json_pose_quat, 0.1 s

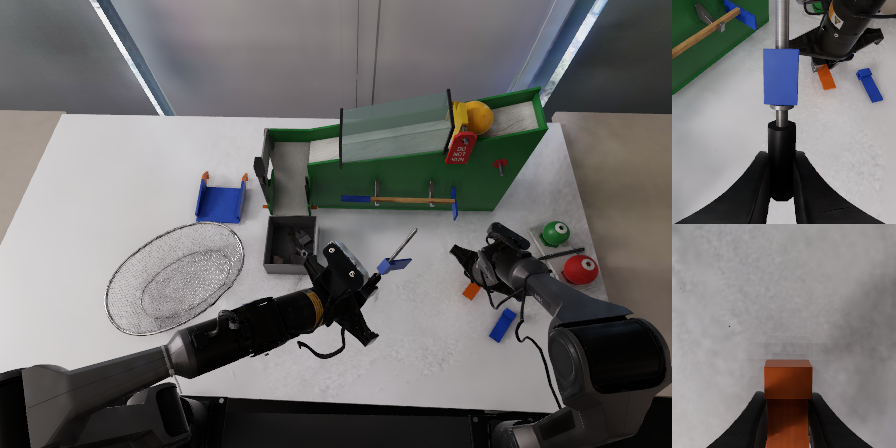R 318 -280 36, 19 -16 -97, -60 -80 1, 23. L 215 -22 233, 48 -61 -63, -77 -64 4, 14. Camera 3 0 875, 46 5 -89, 6 -100 -2
{"right": {"position": [0.318, -0.280, 0.036], "rotation": [0.045, 0.940, -0.316, 0.118], "gripper": 0.023}, "left": {"position": [0.215, -0.022, 0.233], "rotation": [0.199, 0.820, -0.377, 0.382], "gripper": 0.014}}

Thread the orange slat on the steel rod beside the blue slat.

{"right": {"position": [0.323, -0.263, 0.079], "rotation": [0.006, 0.937, -0.328, 0.118], "gripper": 0.012}, "left": {"position": [0.214, -0.031, 0.224], "rotation": [0.252, 0.825, -0.333, 0.381], "gripper": 0.000}}
